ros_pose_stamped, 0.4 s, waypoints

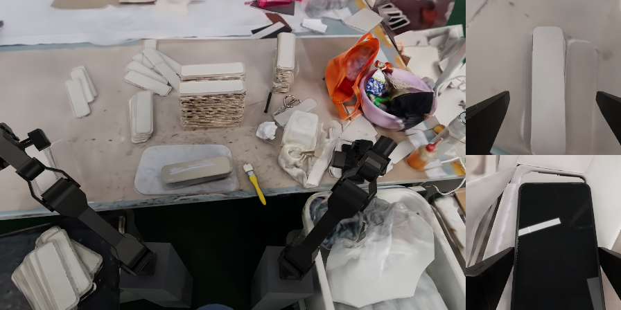R 394 -503 21, 57 -10 -81, -17 -99 0, 78. L 308 657 145, 38 30 -87, 63 -78 0, 86. Camera -180 -38 947, 54 0 -84, 3 -100 2
right_pose: {position: {x: 0.3942, y: -0.5033, z: 0.0213}, orientation: {x: 0.949, y: -0.082, z: 0.304, w: 0.028}}
right_gripper: {position: 0.0781}
left_pose: {position: {x: 0.3079, y: 0.6575, z: 0.1453}, orientation: {x: -0.913, y: -0.322, z: -0.238, w: 0.082}}
left_gripper: {position: 0.0860}

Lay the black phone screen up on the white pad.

right_pose: {position: {x: 0.3936, y: -0.5008, z: 0.0509}, orientation: {x: 0.949, y: -0.080, z: 0.303, w: 0.026}}
right_gripper: {position: 0.0677}
left_pose: {position: {x: 0.3079, y: 0.6574, z: 0.1450}, orientation: {x: -0.913, y: -0.322, z: -0.238, w: 0.081}}
left_gripper: {position: 0.0859}
